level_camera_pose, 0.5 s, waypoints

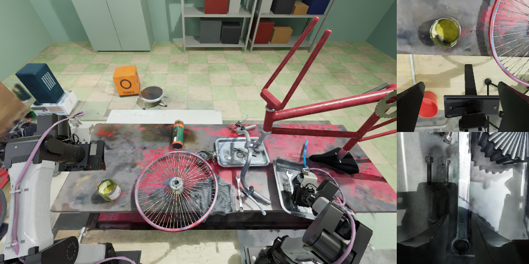R 496 858 306, 8 78 62, 99 2 -14, 26. L -386 560 308, -1 89 46, 100 0 4, 87. Camera 881, 1 76 65, 100 -1 0
R624714326508578562599502486026 L404640327499589546600500504087

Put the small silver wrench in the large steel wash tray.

R625696327511575565599498486026
